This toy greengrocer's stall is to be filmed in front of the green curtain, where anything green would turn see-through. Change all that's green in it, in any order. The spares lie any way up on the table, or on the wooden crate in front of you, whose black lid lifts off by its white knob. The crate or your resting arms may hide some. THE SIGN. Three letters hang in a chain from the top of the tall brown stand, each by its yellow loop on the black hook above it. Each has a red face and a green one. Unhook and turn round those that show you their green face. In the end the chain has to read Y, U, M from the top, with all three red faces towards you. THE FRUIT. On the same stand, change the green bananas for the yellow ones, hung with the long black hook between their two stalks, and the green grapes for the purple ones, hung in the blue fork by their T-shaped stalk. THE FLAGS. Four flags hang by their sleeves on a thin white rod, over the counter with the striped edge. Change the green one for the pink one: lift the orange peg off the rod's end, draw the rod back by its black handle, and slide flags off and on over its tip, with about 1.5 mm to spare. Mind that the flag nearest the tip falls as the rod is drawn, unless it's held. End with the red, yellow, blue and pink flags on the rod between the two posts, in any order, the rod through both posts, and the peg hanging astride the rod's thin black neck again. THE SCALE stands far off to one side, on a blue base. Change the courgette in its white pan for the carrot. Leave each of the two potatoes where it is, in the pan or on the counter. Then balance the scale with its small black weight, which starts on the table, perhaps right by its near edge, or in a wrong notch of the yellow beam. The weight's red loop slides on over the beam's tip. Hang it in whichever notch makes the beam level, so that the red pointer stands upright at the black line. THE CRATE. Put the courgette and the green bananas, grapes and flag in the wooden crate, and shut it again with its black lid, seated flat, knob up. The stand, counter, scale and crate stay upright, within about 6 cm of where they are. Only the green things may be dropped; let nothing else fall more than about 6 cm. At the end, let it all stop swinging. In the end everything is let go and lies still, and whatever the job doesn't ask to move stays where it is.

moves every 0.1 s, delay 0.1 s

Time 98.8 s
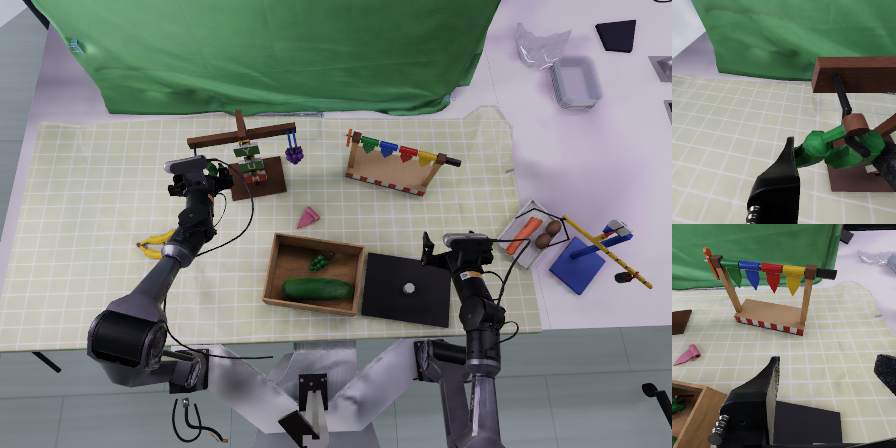C572 R578710311500558581600504497098 L434722353486566574598501518068

L500500500500500500493
L500500500500500500493
L500500500500500500493
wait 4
L499494499
L498488499
L497485499
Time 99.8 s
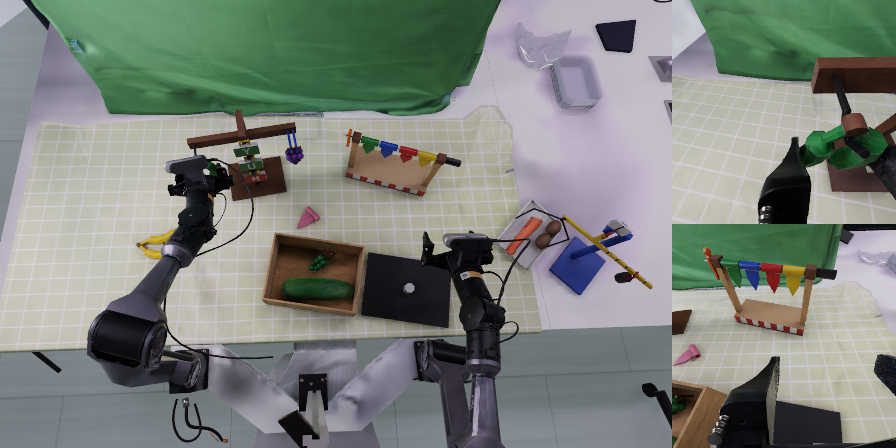C572 R578710311500558581600504497098 L434722353486566574599502517064

L497482499
L497487499
L498492499
L500495495
L502495491
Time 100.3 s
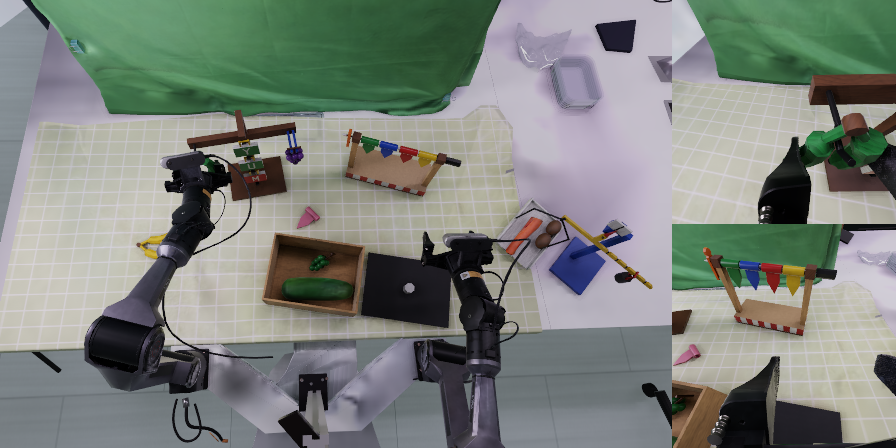C572 R578710311500558581600504497098 L434718353487566574599501516064

L501496489
L501499487
L500502489
L500502489
L500501489
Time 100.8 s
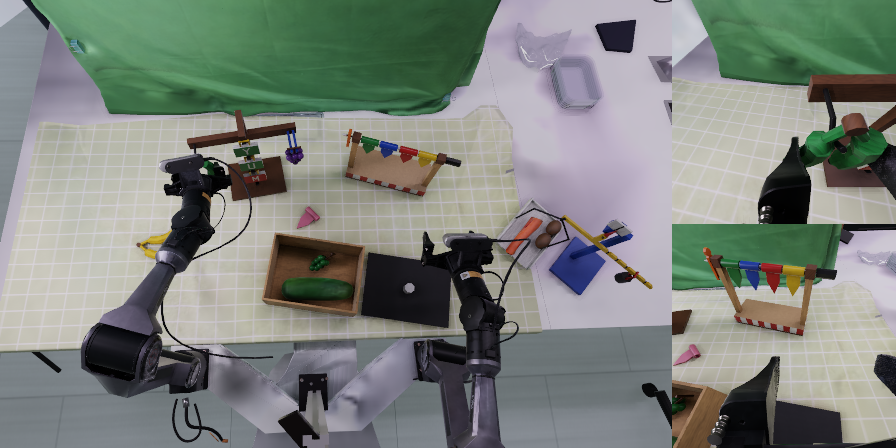C572 R578710311500558581600504497098 L435717351487565575599500517064

L500501490
L500502490
L501503489
L500502490
L500501492
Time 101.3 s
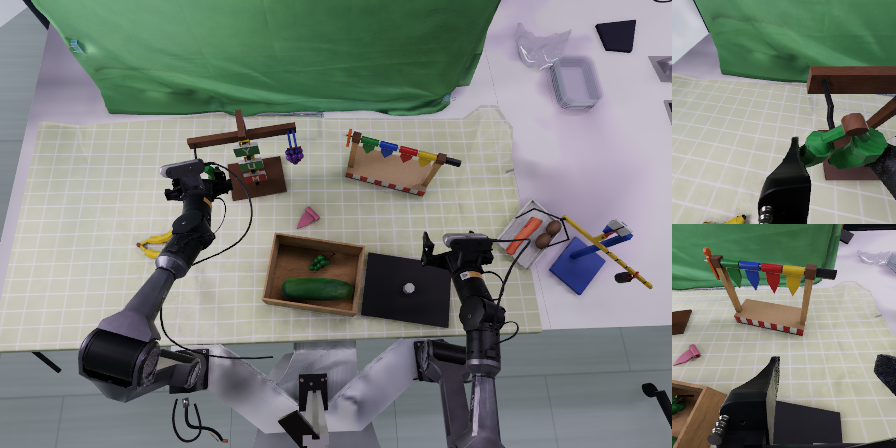C572 R578710311500558581600504497098 L435717348487565575599500517064

L499501494
L499501495
L499501496
L499501496
L499501497
